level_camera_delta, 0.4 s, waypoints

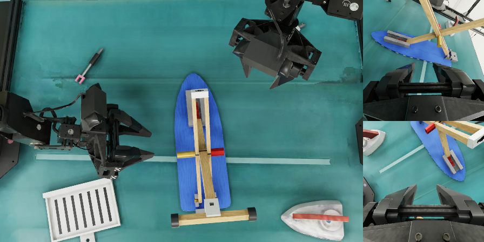R 145 647 265, -14 92 -37, -87 6 49, 41. L -82 727 156, 90 43 -1, 16 -35 -92, 41. Camera 799, -1 96 27, 100 1 0

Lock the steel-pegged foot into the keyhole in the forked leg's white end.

R563547591516530487501 L538451514457482455499
